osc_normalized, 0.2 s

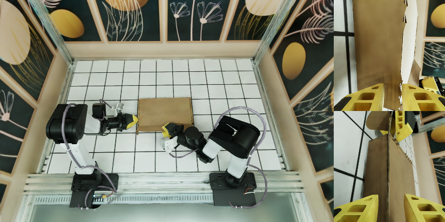R 228 -3 73, 55 79 -29, 46 0 89, 25. L 290 144 49, 25 -92 -30, 3 -30 95, 16. Camera -167 -8 963, 49 -1 -87, -1 -100 0

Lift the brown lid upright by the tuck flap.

[0.001, 0.001, 0.009, 0.000, 0.000, 0.000, 0.84, 0.003, 0.000, -0.030, 0.000, 0.000, 0.000, 0.67]
